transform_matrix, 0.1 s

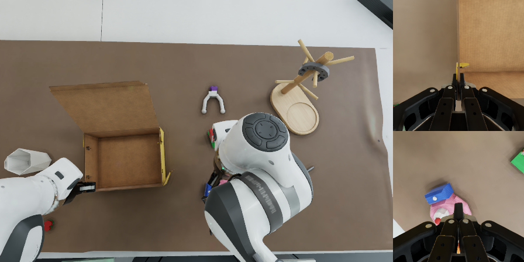R 433 -79 123, -22 9 -97, 80 -54 -24, 0. L 385 337 83, -1 0 -100, 7 -100 0, 6. Camera 462 0 751, 15 -2 -99, 1 -100 2
right matrix: 0.550 0.804 -0.225 0.433 0.834 -0.544 0.095 -0.079 -0.046 -0.240 -0.970 0.123; gripper: 0.000
left matrix: 0.998 0.067 -0.008 0.385 0.067 -0.998 -0.001 0.337 -0.008 0.000 -1.000 0.083; gripper: 0.006

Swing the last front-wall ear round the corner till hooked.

right matrix: 0.508 0.817 -0.273 0.425 0.861 -0.486 0.148 -0.021 -0.011 -0.310 -0.951 0.119
left gripper: 0.000
